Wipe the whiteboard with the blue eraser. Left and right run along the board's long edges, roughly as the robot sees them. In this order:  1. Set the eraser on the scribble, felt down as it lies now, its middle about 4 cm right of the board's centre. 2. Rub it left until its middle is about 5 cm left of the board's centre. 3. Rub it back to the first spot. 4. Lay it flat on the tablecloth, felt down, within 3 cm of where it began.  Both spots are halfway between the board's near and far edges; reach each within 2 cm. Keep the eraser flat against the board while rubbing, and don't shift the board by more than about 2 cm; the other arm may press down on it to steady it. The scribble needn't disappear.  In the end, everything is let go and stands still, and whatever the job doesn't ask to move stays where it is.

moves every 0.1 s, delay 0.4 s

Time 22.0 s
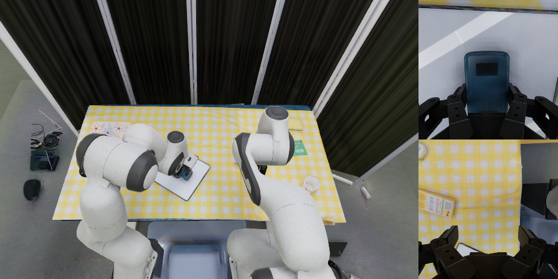C558 R558737371501600497495497400085e553651255 L474806393500600499452499412052e447653331

L501504501
L501504501
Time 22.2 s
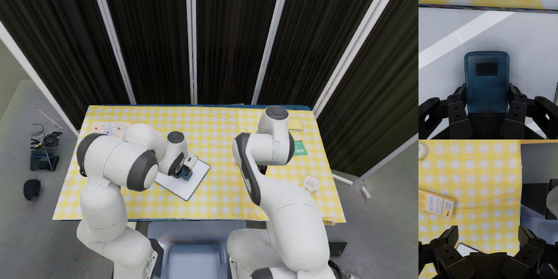C558 R558737371501600497495497400085e553651255 L474806393500600500452500412052e447653332

L501504501
L501504501
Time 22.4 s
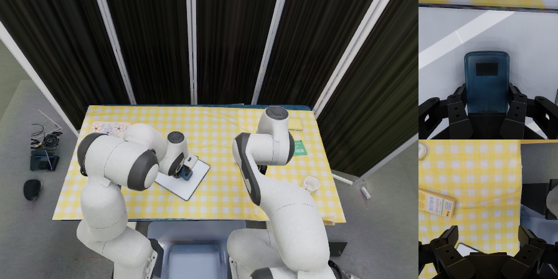C558 R558737371501600497495497400085e553651255 L474807394500600500452500412052e447653332

L500504501
L500504501
L501504501
L501504501
L501504501
L501504501
L500504501
L501504501
L500502501
L500501501
L497501503
L493501505
L486502510
L482502513
L480502514
L480502512
L481502512
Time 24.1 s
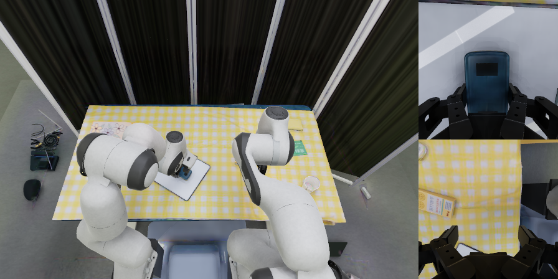C558 R558737371501600497495497400085e553651255 L472807395500600500452500412052e446653332

L481502512
L481502513
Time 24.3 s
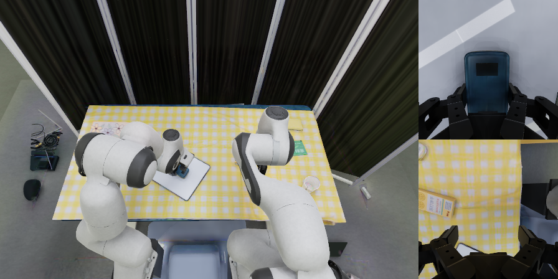C558 R558737371501600497495497400085e553651255 L468807397500600500452500412052e445653333

L481502512
L486502510
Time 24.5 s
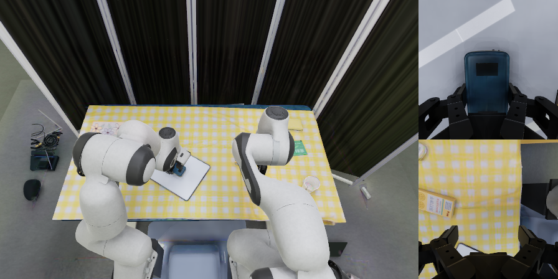C558 R558737371501600497495497400085e553651255 L465807399500600500452500412052e444654334

L490502507
L500502501
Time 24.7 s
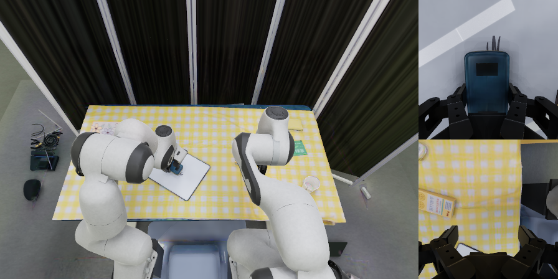C558 R558737371501600497495497400085e553651255 L460807402500600500452500412052e442654335

L506502497
L514502492
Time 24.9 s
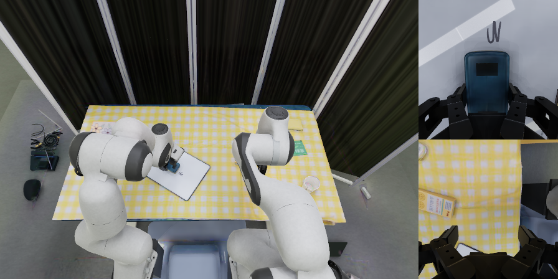C558 R558737371501600497495497400085e553651255 L457807404500600500452500412052e441654336

L520502487
L522502485
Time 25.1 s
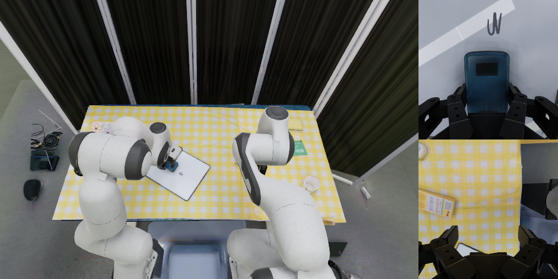C558 R558737371501600497495497400085e553651255 L455807405500600500452500412052e441655337

L520502486
L519502487
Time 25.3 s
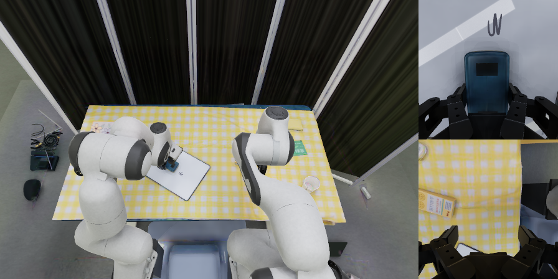C558 R558737371501600497495497400085e553651255 L456807405500600500452500412052e441654337

L518502488
L513502491
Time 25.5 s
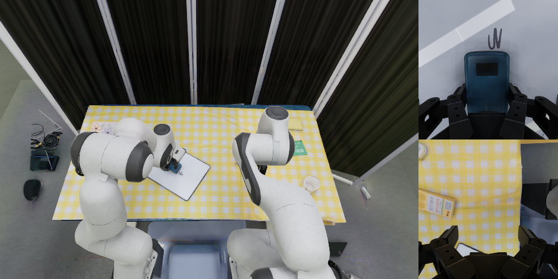C558 R558737371501600497495497400085e553651255 L461807402500600500452500412052e442654336

L510502493
L508502494
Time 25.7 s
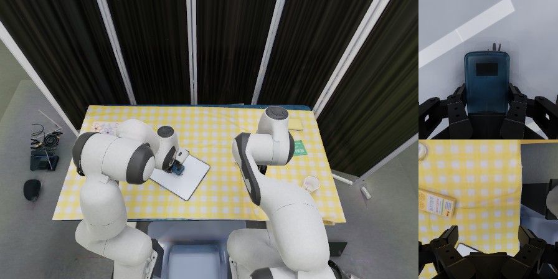C558 R558737371501600497495497400085e553651255 L465807400500600500452500412052e444654335

L510502493
L509502493
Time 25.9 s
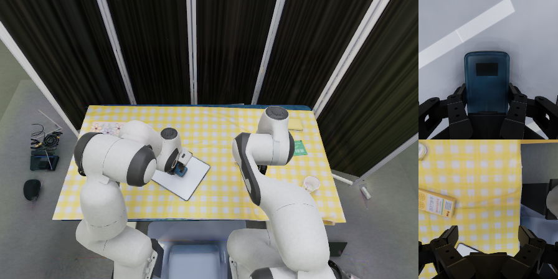C558 R558737371501600497495497400085e553651255 L468807398500600500452500412052e445654334

L506502494
L506501495
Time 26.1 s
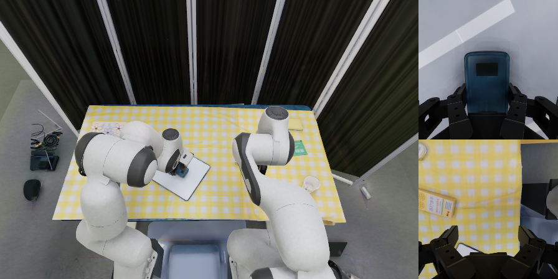C558 R558737371501600497495497400085e553651255 L469807397500600500452500412052e445654334

L507501495
L507501495
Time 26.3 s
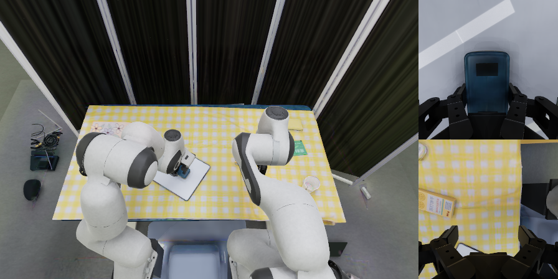C558 R558737371501600497495497400085e553651255 L471807396500600500452500412052e446653333

L504501496
L501501498
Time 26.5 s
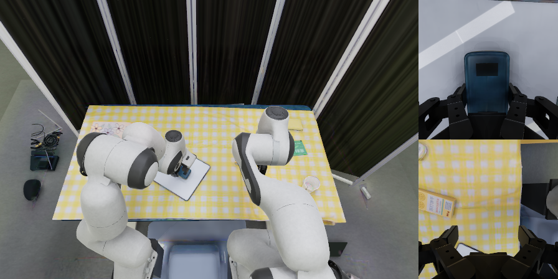C558 R558737371501600497495497400085e553651255 L472807395500600500452500412052e446653333

hold
hold
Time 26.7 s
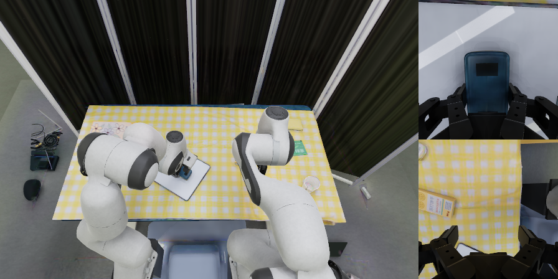C558 R558737371501600497495497400085e553651255 L474807394500600500452500412052e447653333

L501496500
L501491501
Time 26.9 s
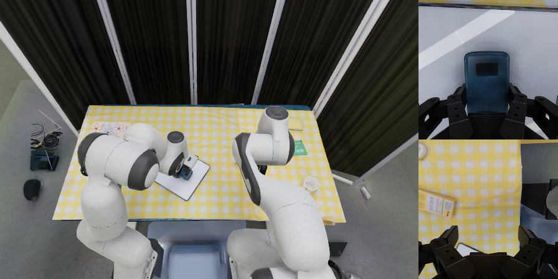C558 R558737371501600497495497400085e553651255 L474807394500600500452500412052e447653332

L505483509
L508478516
L512481525
L514486529
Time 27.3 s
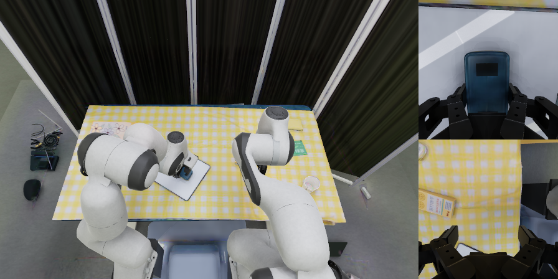C558 R558737371501600497495497400085e553651255 L474807394500600500452500412052e447653332

L512493524
L513497525
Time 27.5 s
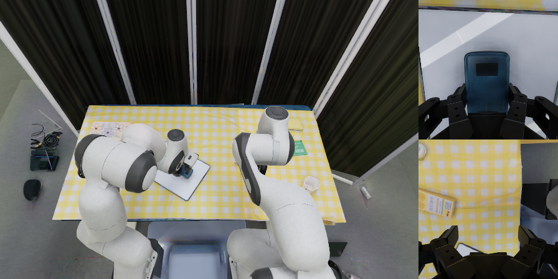C558 R558737371501600497495497400085e553651255 L475803396500600500452500412052e446652330

L514498528
L513497526
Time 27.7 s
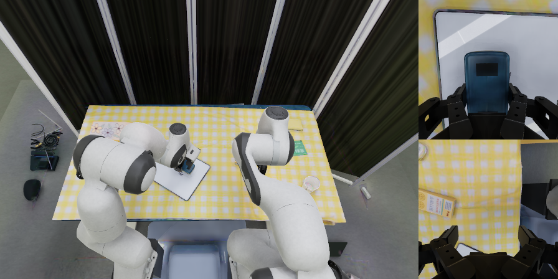C558 R558737371501600497495497400085e553651255 L478799401500600500452500412052e446652330

L513500526
L514503528
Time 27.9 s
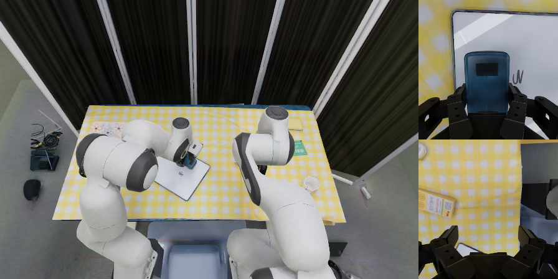C558 R558737371501600497495497400085e553651255 L480797406500600500452500412052e447653332

L513503526
L513507525
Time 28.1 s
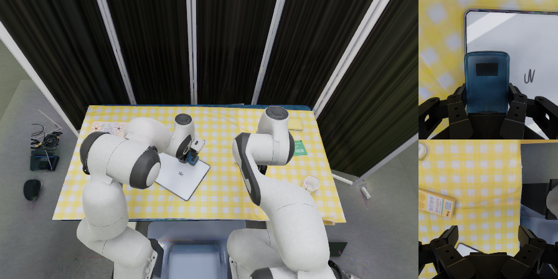C558 R558737371501600497495497400085e553651255 L482797410500600500452500412052e448654334

L511508522
L512509525
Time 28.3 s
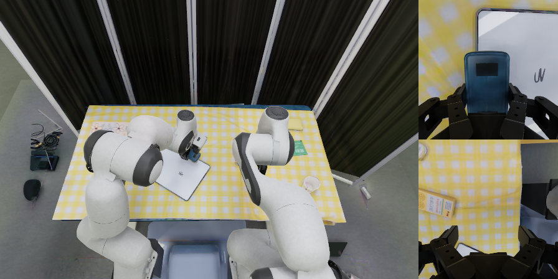C558 R558737371501600497495497400085e553651255 L484797414500600500452500412052e449656336

L507506515
L505505509
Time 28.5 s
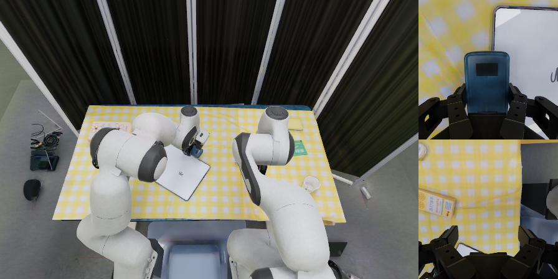C558 R558737371501600497495497400085e553651255 L487798421500600500452500412052e451659340

L504506508
L505509511
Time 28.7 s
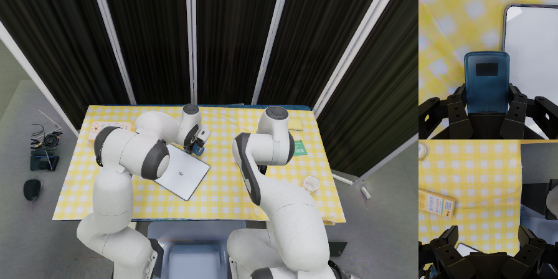C558 R558737371501600497495497400085e553651255 L490800426500600500452500412052e453662344

L504508509
L503505505
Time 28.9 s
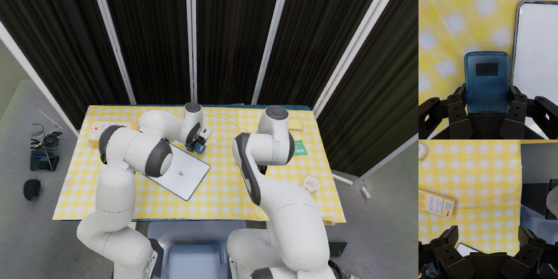C558 R558737371501600497495497400085e553651255 L491801429500600500452500412052e454665347

L502504503
L502507504
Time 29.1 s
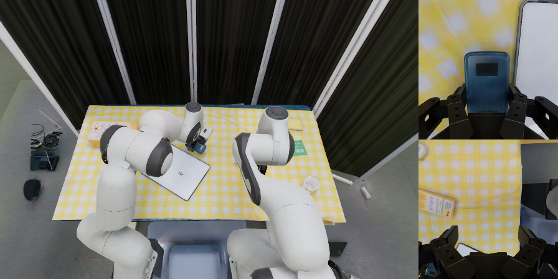C558 R558737371501600497495497400085e553651255 L492803430500600500452500412052e454666348

L502508504
L502506504
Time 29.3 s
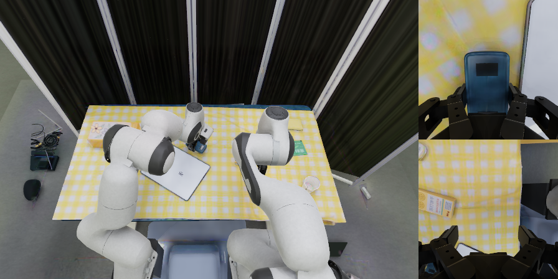C558 R558737371501600497495497400085e553651255 L492805431500600500452500412052e455668349

L502504502
L501502502
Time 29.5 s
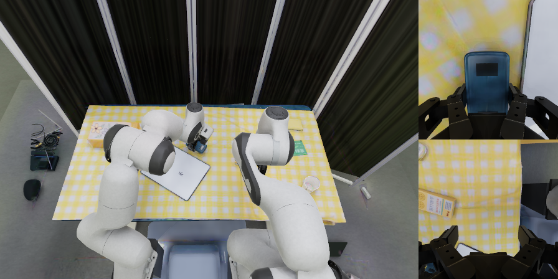C558 R558737371501600497495497400085e553651255 L492806432500600499452499412052e455669350

L501501502
L501501502
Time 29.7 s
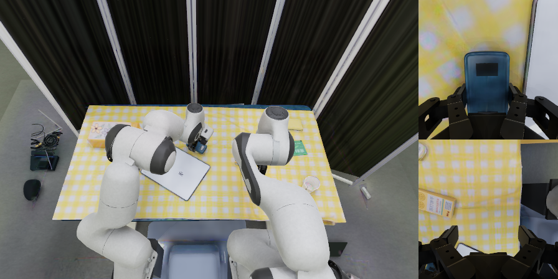C558 R558737371501600497495497400085e553651255 L493807432500600499452499412052e456670351

L501501502
L501501502
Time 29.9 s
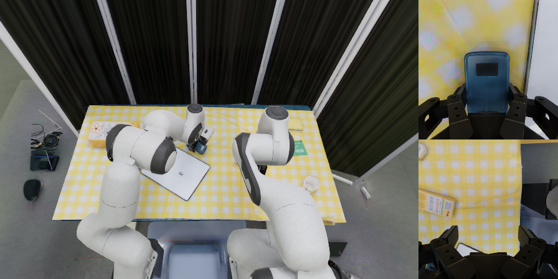C558 R558737371501600497495497400085e553651255 L493808432500600499452499412052e456670351

hold
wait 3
L500500500500500500533
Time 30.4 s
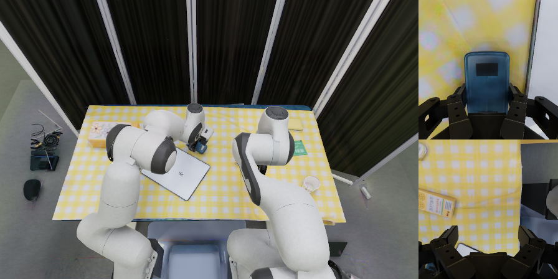C558 R558737371501600497495497400085e553651255 L493808433500600500452500412052e456670351

L500500500500500500533
L500494500500500500533
L500486500500500500525
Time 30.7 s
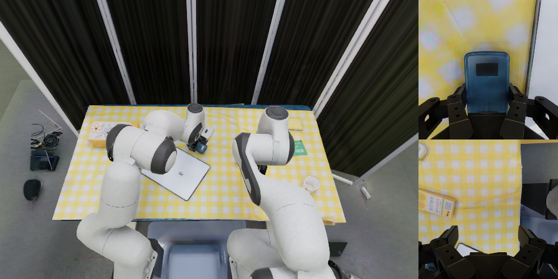C558 R558737371501600497495497400085e553651255 L493808433500600500452500412052e456670351

L500471499500500500517
L499464498499500500508
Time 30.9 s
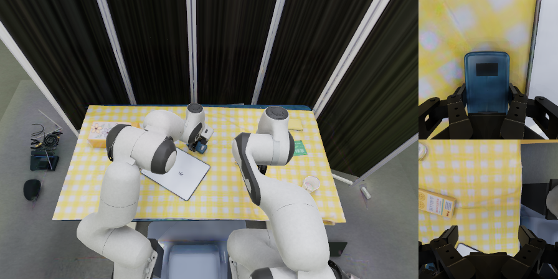C558 R558737371501600497495497400085e553651255 L493808433500600500452500412056e456670351

L499453498
L499448497
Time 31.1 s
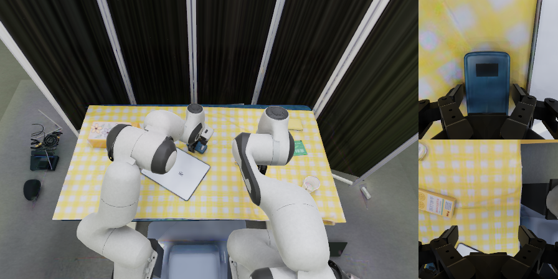C558 R558737371501600497495497400085e553651255 L493808433500600500452500412068e456671351

L499466497
L499488497
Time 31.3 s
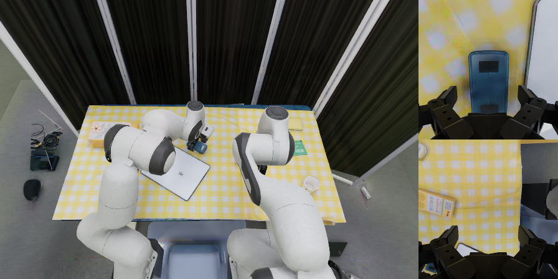C558 R558737371501600497495497400085e553651255 L493802433500600500452500412085e455667349

L499506498
L500502500
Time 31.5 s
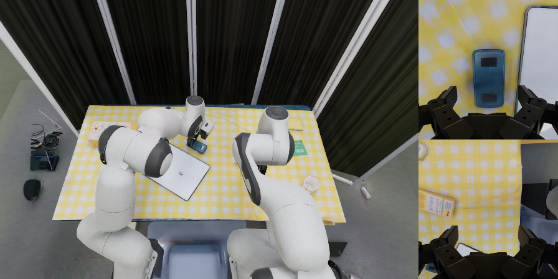C558 R558737371501600497495497400085e553651255 L493793433500600500452500412085e453663345

L500495499
L499496498
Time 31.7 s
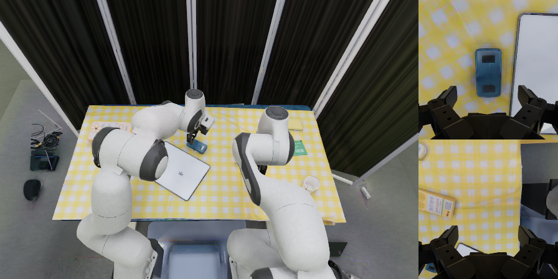C558 R558737371501600497495497400085e553651255 L493786433500600500452500412085e452660342

L499499498
hold
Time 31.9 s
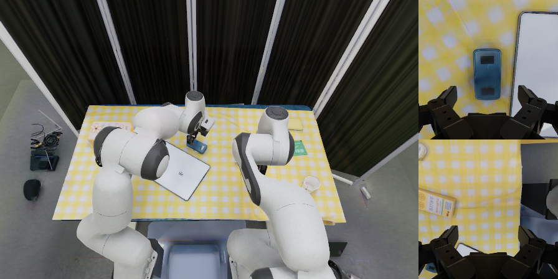C558 R558737371501600497495497400085e553651255 L493788433500600499452500412085e452661343

hold
hold
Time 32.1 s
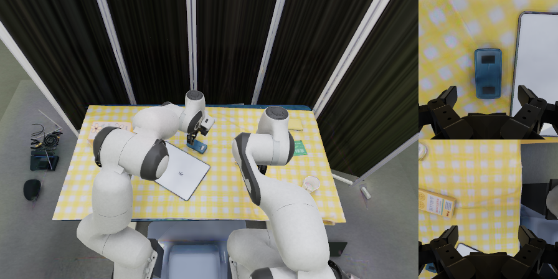C558 R558737371501600497495497400085e553651255 L493787433500600500452500412085e452661342

hold
hold
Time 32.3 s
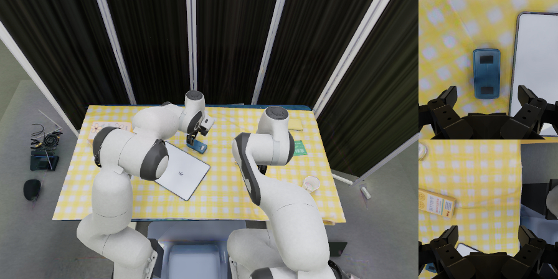C558 R558737371501600497495497400085e553651255 L493787433500600499452499412085e452661342

hold
hold
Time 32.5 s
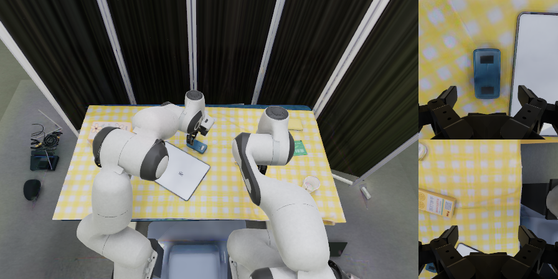C558 R558737371501600497495497400085e553651255 L493787433500600499452499412085e452661342

hold
hold
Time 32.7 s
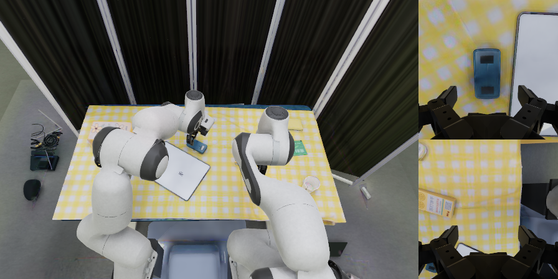C558 R558737371501600497495497400085e553651255 L493787433500600499452499412085e452661342

hold
hold
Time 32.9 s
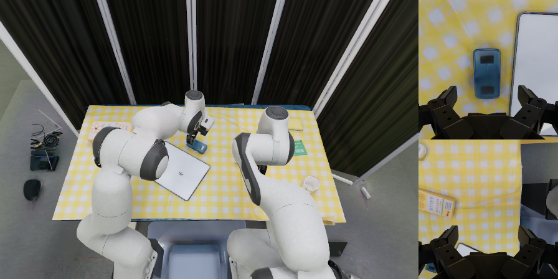C558 R558737371501600497495497400085e553651255 L493787433500600499452499412085e452661342

hold
hold
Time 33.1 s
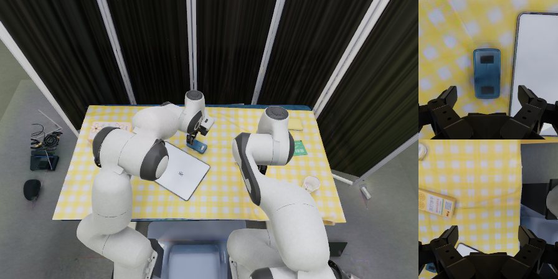C558 R558737371501600497495497400085e553651255 L493787433500600499452499412085e452661342

hold
hold
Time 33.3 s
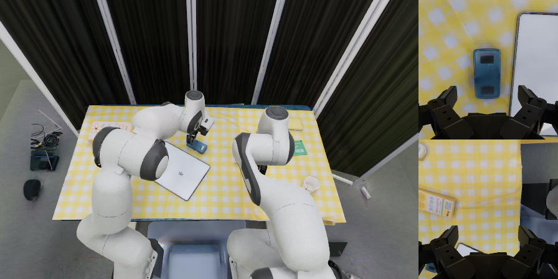C558 R558737371501600497495497400085e553651255 L493787433500600499452500412085e452661342

done
